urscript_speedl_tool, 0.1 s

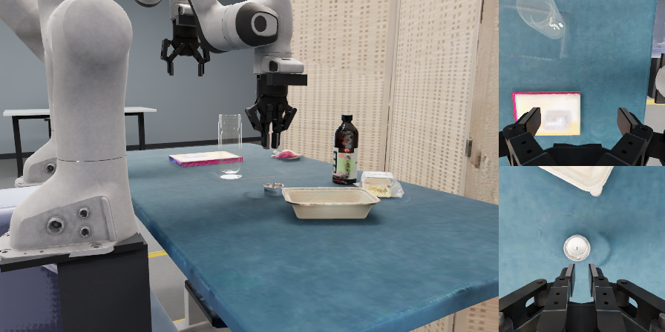R 51 126 980, -2 100 0, -89 -1 -46, 17. L -192 -40 1276, -1 100 -3, -89 -2 -46, 85. Camera 258, 0 19 98, 100 0 0

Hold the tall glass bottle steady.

speedl(in_tool([0.003, -0.005, 0.056, 0.00, 0.00, 0.00]), a=5) # right
rq_move(204) # right
speedl(in_tool([0.000, 0.000, 0.000, 0.00, 0.00, 0.00]), a=5) # left
rq_move(0) # left
